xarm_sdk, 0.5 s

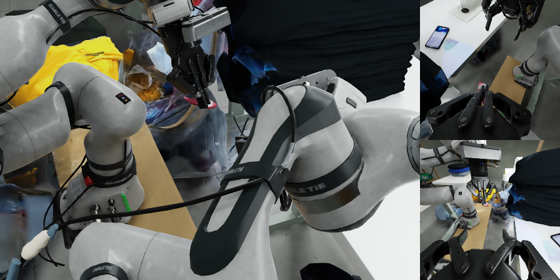R 249 -67 927, -17 81 -56, 98 18 -3, 89. L 200 90 902, 18 -44 -88, -84 -53 9, 7. Camera -49 -618 1465, 26 70 -67, 94 -35 0
right.set_servo_cartesian([249.2, -67.4, 926.8, -176.9, -56.2, 98.0])
right.set_gripper_position(850)
left.set_servo_cartesian([199.6, 90.3, 901.7, 174.0, -27.8, -55.2])
left.set_gripper_position(71)

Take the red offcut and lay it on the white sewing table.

right.set_servo_cartesian([245.1, -55.4, 928.2, -178.8, -57.3, 105.3])
left.set_servo_cartesian([212.7, 46.0, 910.4, 177.7, -30.5, -64.9])
left.set_gripper_position(0)
